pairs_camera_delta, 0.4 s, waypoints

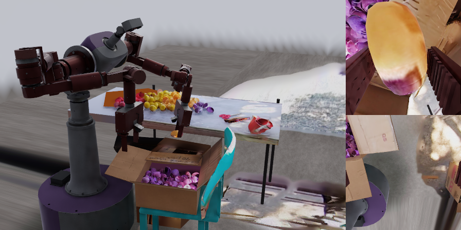R -173 118 1475, -2 95 32, -35 29 -89, 92. L 29 95 1886, -18 92 34, -23 -38 90, 42. Camera 738, 0 -94 -34

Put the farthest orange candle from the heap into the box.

R: position x=+0 y=-1 z=+3 rotation rx=+0.0 ry=-0.1 rz=+0.0 | L: position x=-58 y=+169 z=-58 rotation rx=-1.7 ry=+15.3 rz=-3.1 grip=-42
